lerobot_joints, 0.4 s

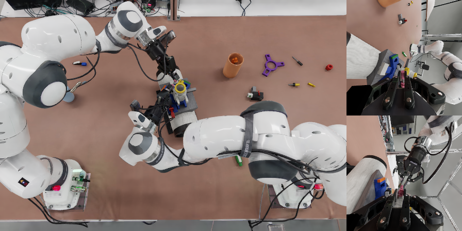R joints 81 48 4 -82 -77 71 46, 336 28 245, 88 -48 0, 0 -1 100, 19. L joints -36 32 2 -92 -60 95 29, 390 4 248, -64 -60 -48, -25 -44 87, 11. Camera -87 14 1038, 35 0 -94, -1 -100 0
{"right_j1.pos": 80.5, "right_j2.pos": 48.3, "right_j3.pos": 4.2, "right_j4.pos": -82.4, "right_j5.pos": -77.0, "right_j6.pos": 71.1, "right_j7.pos": 46.3, "right_grip.pos": 23, "left_j1.pos": -36.1, "left_j2.pos": 32.4, "left_j3.pos": 2.4, "left_j4.pos": -92.4, "left_j5.pos": -60.0, "left_j6.pos": 95.2, "left_j7.pos": 29.4, "left_grip.pos": 13}

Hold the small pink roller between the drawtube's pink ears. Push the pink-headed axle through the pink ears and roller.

{"right_j1.pos": 80.7, "right_j2.pos": 49.1, "right_j3.pos": 3.7, "right_j4.pos": -81.4, "right_j5.pos": -76.4, "right_j6.pos": 71.1, "right_j7.pos": 46.0, "right_grip.pos": 0, "left_j1.pos": -35.8, "left_j2.pos": 33.5, "left_j3.pos": 2.4, "left_j4.pos": -91.3, "left_j5.pos": -60.4, "left_j6.pos": 93.9, "left_j7.pos": 29.6, "left_grip.pos": 0}
